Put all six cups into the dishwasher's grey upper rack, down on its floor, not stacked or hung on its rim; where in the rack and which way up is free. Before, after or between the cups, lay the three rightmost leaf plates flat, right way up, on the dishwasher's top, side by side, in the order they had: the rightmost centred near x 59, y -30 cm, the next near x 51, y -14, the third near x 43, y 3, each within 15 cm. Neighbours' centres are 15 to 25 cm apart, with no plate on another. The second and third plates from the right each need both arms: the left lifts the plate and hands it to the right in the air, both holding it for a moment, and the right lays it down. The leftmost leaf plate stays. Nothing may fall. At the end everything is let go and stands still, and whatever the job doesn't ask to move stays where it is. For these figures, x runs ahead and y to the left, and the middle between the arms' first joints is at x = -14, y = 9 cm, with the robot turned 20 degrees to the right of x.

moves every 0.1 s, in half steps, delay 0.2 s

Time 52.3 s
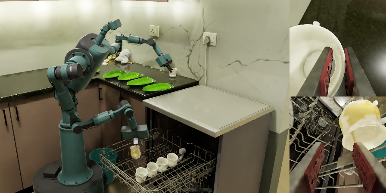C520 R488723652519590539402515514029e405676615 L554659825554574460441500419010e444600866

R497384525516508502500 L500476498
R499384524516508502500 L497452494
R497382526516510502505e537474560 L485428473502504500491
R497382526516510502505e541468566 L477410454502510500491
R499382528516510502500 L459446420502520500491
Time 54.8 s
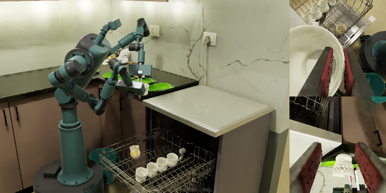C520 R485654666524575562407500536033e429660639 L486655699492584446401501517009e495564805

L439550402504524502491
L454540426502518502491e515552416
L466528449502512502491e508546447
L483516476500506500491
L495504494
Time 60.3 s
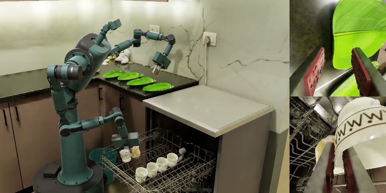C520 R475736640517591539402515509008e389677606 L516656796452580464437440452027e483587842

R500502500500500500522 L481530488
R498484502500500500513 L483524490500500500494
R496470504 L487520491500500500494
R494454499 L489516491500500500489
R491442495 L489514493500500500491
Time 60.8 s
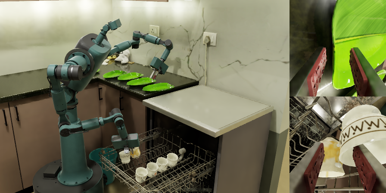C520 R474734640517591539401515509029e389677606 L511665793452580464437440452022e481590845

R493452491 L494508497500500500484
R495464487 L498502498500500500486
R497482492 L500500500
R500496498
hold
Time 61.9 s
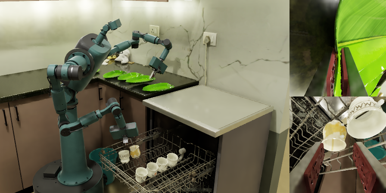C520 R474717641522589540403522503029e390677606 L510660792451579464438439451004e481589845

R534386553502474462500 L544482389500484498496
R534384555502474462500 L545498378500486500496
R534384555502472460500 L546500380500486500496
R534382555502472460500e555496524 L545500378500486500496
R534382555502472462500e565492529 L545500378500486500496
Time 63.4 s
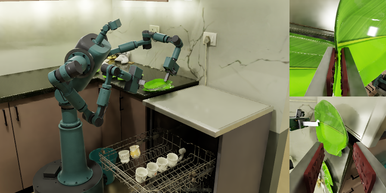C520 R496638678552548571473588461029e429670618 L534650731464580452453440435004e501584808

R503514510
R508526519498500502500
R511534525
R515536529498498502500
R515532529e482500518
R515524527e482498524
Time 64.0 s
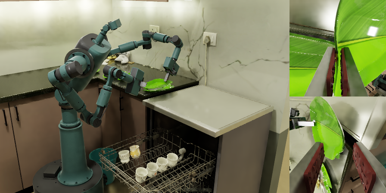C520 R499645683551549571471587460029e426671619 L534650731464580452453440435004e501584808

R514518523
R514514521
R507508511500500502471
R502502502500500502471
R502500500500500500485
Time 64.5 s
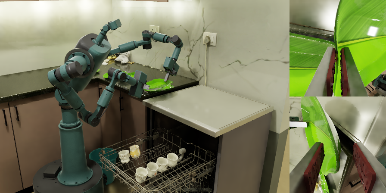C520 R502649688550550571471587460022e423671621 L534650731464580452453440435004e501584808

R500500500500500500492
R500500500500500500492
R500500500500500500492
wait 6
L500500500500500500524
L500500500500500500524
L500500500500500500513
hold
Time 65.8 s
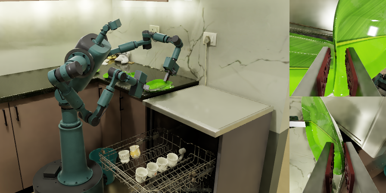C520 R502650689549551571470586459008e423671621 L534650731464580452453440435028e501584808

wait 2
L509482511
L516462522
R516506484500508500492 L510462533501514488500
R535512468500516498492 L500470542499528474500
R558522443498526498492 L490488537498534466500e481492550
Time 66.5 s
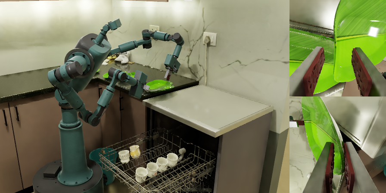C520 R504650688551550570470587460008e423671621 L536644735465581453448442437028e500582810

R577530425498532498492 L483502532498538462500e478498557
R584530419498534498492e492502501 L481508530498540460500
R584530421498536498492e495500509 L479510530498540460500
R577526425498534498492 L479510528498540460500
R573522428498532498492 L479510528498540460500
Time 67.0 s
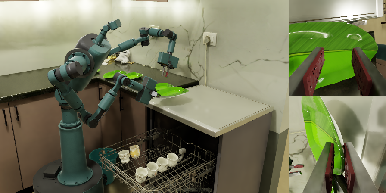C520 R524657668571550550461587469008e422672619 L531644744480590462413466465028e494580823

R557518446498524500492 L479508530498540460500
R542512459498518500492 L479510530500540462500
R522504480500510498492 L481510528500540460500
R506500497 L479510528498540460500
L479510530498540462500
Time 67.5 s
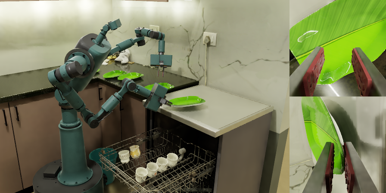C520 R537662655580550534456586476008e423672619 L525647752502593464400503505028e484583839

Re497496512 L479510528498540462500
Re496496515 L477510529498540460500
L477510529498540460500
L479510528498540462500
L477510529498540462500
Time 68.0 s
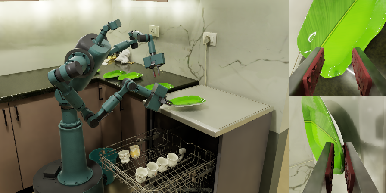C520 R537662656579550535456587477008e423672621 L519649759521588458419540542028e469592854

L477510529498538464500
L479510528498536464500
L484508520497526474500
L490506515498516484500
L495502507499508492500
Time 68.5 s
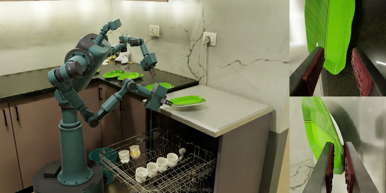C520 R537662656579550535456587477008e423672621 L514651766532579447453561564028e451600864

hold
hold
hold
R498512498 L501516494
R498524498 L505532487
R500524500 L506542483
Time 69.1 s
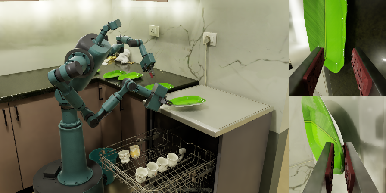C520 R537662656580550535456587477008e423672621 L513652767533577445460564565028e446602865

R500520500 L506546479
R500510500500500502514 L506540479
R500502500500500502514 L508532481
R487492493500500500507 L508524483500502500494
R472484487 L506520485500502498494
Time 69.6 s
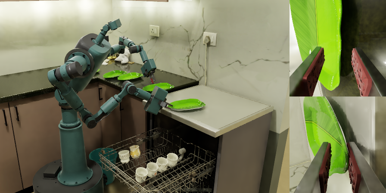C520 R537666655579550534455586477022e420673620 L515663761533577445460564565028e452603863

R460470484 L507516487500500500489
R454464481 L505514489500500500490
R460466482 L503506494500500500483
R468468487 L500502498500500500485
R483482494 L500500500500500500495
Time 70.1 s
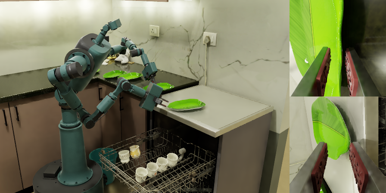C520 R528658651580550534456587477022e417673621 L517666758534576444460565565005e456605862

R496496498 L500500500500500500495
hold
hold
R487494513500492500500 L500476500
R474486525500486500500 L500454500
R456472543502478500500 L498424484502496500496
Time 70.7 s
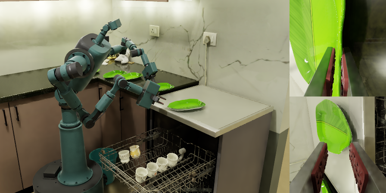C520 R525655651579550536456587476022e417673621 L517666759533577445460564565005e458604861

R440464557502470502500 L495402468502492500496
R431458566502464502507 L489438435502482498496
R460474540502478500507 L489482439500482498496
R458472541502478500500 L484496423500482498496e590478436
R465480532502484500500 L488498441500482500496e574478444
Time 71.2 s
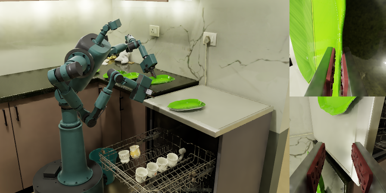C520 R511648663568550554462587468027e419672622 L515649749538577449453564561005e467598855

R462476536502482500500 L484496427502484496496
R443466554502470500500 L479500398500468498496
R451468547502474500500 L476498406500478498496
R467478532500484500500e505486530 L483498433500486500496e558464387
R484490516500492500500e496490523 L492500467500492500496e526472441
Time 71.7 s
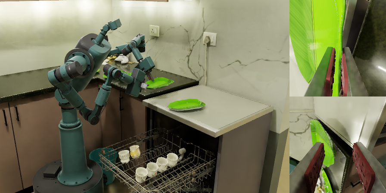C520 R498641676553549569470587461028e423669626 L510650726549577460440563548005e492593830

R496496502 L497498492
hold
hold
hold
hold
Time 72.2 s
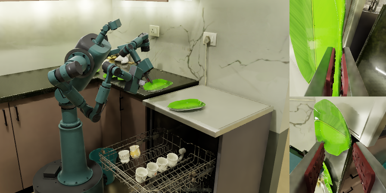C520 R496639678551549571471587460028e423668629 L509650722551578462438563546005e498590818

R501516510502502500500
R504530520504504502500
R505540526504506504500
R507544529504506504500
R511538529
R515528527502502502500
R514520523
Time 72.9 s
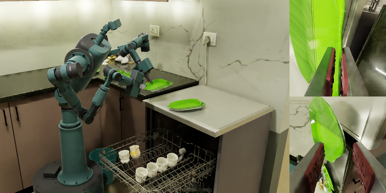C520 R498648684553547571468588465028e414670629 L509650722551577462438563546005e498590818

R514516523
R509508513500500500471
R502502502500500500471
R500500500500500500486
R500500500500500500492
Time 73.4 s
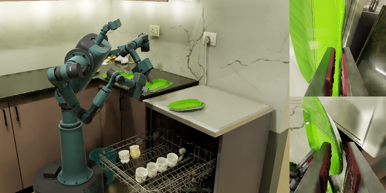C520 R501651689553546571468588466009e412670629 L509650722551577462438563546005e498590818

R500500500500500500492
R500500500500500500492
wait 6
L500500500500500500524
L500500500500500500524
L500500500502502500513
hold
hold
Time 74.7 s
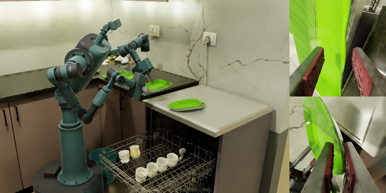C520 R501651689553547571468588465009e412670629 L509650722551577462438563546028e498589818

hold
L489484507
L478466516
R516500484500506500492 L471462549499490510500
R533500466498512500492 L470464578498480520500
R556502442498518500492 L480482599495472531500
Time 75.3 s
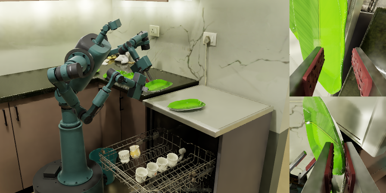C520 R502652688554547570467588466009e413670629 L505644728549579464434561544028e494586824

R576502421498524498492 L488502612494466539500e416492614
R585502410496530498492 L488506616494462541500e407500606
R589500408496532500492 L488504616494462541500
R591500408496530500492 L488506616495464543500
R591500408496530498492 L488506614495462543500
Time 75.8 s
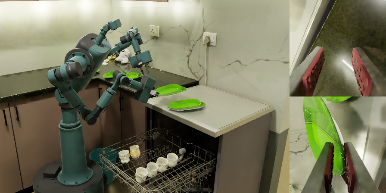C520 R522652667569549553460587472009e421670626 L500644757528592473408534518028e475584848

R591502406496530498492e546488493 L488506612495462543500
R591502406496530498492e550486493 L486506612495464543500
R591500408496530500492 L486508614494464541500
R591498406496530500492 L486508614494464541500
R581514415496526498492 L486508612495462543500e456514517
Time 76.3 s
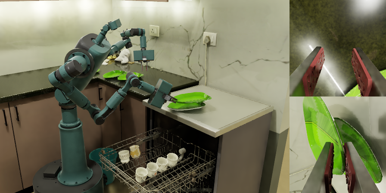C520 R547652642581550530454587482009e434668621 L497645789499596474402494483028e455593862

R573530426498520498492 L486508612495462543500e467508512
R547538451500510500492 L490508612494464541500
R525542473 L490512610494464541500
R511524489 L487516604496466539500
R502506498 L487516600496468539500
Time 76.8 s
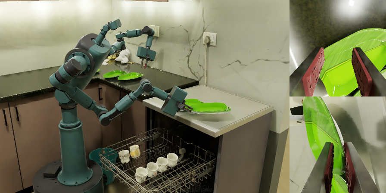C520 R563661624585550516451587488009e442666616 L494648821472589464424457451028e446597865

L492512575497476528500
L495508551498484518500
L497504525497492510500
Re501502490 L498502504
Re501502488
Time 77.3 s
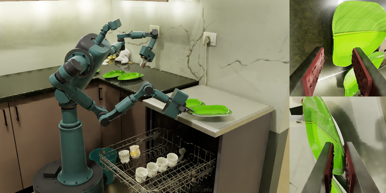C520 R564662624585550516451586488009e441667614 L491651839460580455448440439028e448597865

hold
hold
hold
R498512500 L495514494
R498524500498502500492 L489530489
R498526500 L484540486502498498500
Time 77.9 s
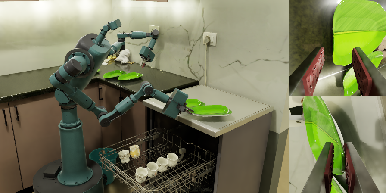C520 R564662624585550516452587487009e441667614 L491652838460580455447440440028e447597865

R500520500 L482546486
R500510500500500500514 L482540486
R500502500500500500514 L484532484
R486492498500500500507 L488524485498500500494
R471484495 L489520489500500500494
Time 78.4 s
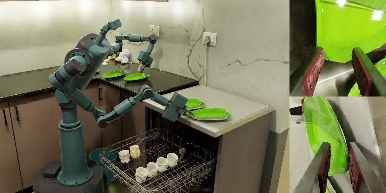C520 R563667624585550515451586487023e438668614 L487662834461581455447441439027e443600866

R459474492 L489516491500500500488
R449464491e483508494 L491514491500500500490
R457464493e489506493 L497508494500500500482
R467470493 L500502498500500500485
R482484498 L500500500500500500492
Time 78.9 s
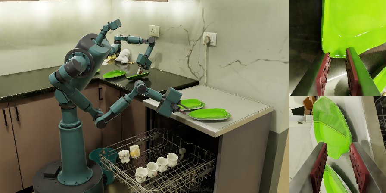C520 R555658622586549515452587487023e436670614 L485666831461580455447440440011e441602867

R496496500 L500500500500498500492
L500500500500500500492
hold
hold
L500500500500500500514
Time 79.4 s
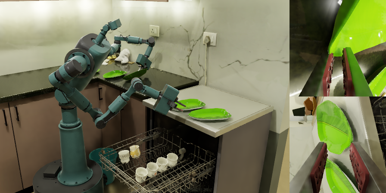C520 R551655621586549515452587488023e435670614 L485666831461580455447440440008e441602867

hold
L502496504500500500496
L503494508500500500492
L505494506
L505494506
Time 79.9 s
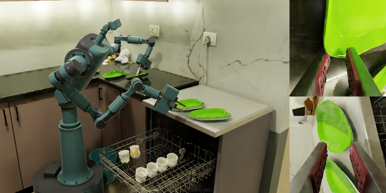C520 R551655621586549515452587488023e435670614 L484666832461580455448440440013e441602867

L505494508500500500508
L507490507500500500508
L507488507
L507488507
L509482509
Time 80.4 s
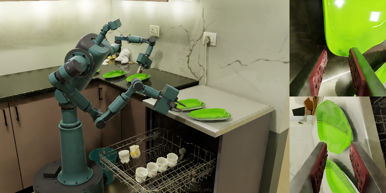C520 R551655621586549515452587488023e435670614 L486664834461580455448440439022e442601867

L509476511
L521466504
L532458497
L556462474
L576470454
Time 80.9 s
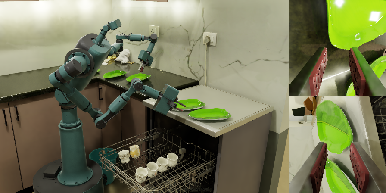C520 R551655621586549515452587488023e435670614 L490657836460580455448440439022e448598865

L562478459
L543484471
L523492486
L506498495e510488495
hold
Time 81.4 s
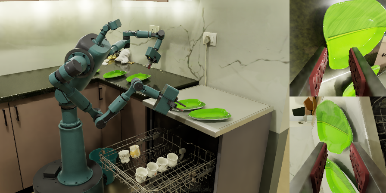C520 R551655621586549515452587488023e435670614 L504651827461580455447440440022e460591860

hold
hold
hold
hold
hold
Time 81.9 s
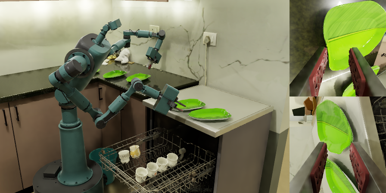C520 R551655621586549515452587488023e435670614 L505651827460580455448440439022e460590860

L493506511500490502500
L484512522500480502500
L481532514500482502500
L480550504500486500500
L483548494500492500500
L486542485
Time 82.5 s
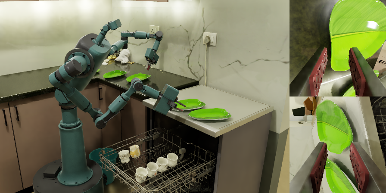C520 R551655621586549515452587488023e435670614 L501657830466580451456440433022e455594863

L488532481
L488526483
L491520487500500500491
L491516489500500500491
L495508494500500500484
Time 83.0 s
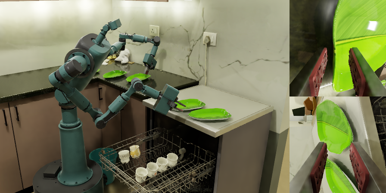C520 R551655621586549515452587488023e435670614 L498665825466580450456440433016e451597864

L500502498500500500486
hold
hold
hold
hold
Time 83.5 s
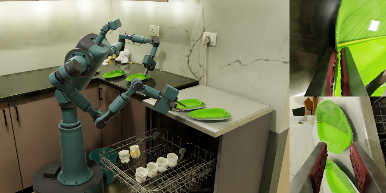C520 R551655621586549515452587488023e435670614 L498667825466580450456440433004e450597864

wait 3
R484496516502494500500 L500478500
R467490532502488500500 L500456500
R446482556500478500500 L505428491
R428478576500470500500 L508406483500498498496
R417474585502468500500 L526438439
R413472590504466500500 L539478397500502498496
R413472592502466502506 L542494387
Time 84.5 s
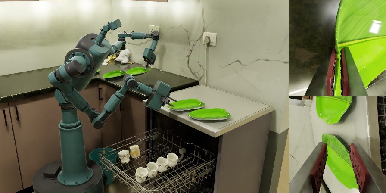C520 R535650638580549533456587478023e430671617 L500650818468580449458440432004e453593863

R411472590502466502506 L544498387500504500496
R411472590502466500500e478492539 L544500387e577448450
R411472590502466500500e479488545 L544502385e576448442
R415472588502466500500 L544500387500504500496
R420474583502468500500 L542500385
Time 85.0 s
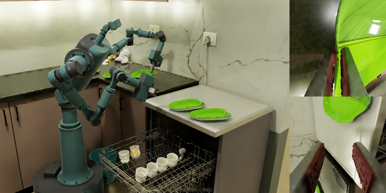C520 R511643663564549558464587466028e425670624 L512650787466580450456440433004e471583851

R440480561502476500505 L542500385
R458486541502484500505 L542502385
R480494520500492500500 L542502385500504500496
R496498504e494494515 L542502385
Re493496513 L538502389e553524408
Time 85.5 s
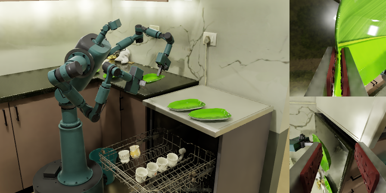C520 R496639678551548571472588461032e423668630 L525649756466580451455440434004e489577830

L537502395e547536411
L526504423500504500496
L516504446
L507502473
L502500496e504514498
